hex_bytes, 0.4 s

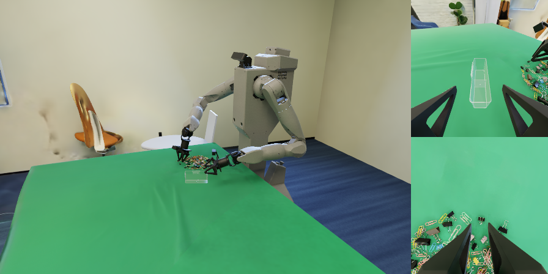R -180 843 1815, -23 94 -24, -73 0 69, 32. L 5 783 1553, -93 38 1, 0 -1 100, 89. Camera 879, 0 34 94, 100 0 0

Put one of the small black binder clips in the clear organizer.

7F483586E7FE80E80DA86800800800800800800031
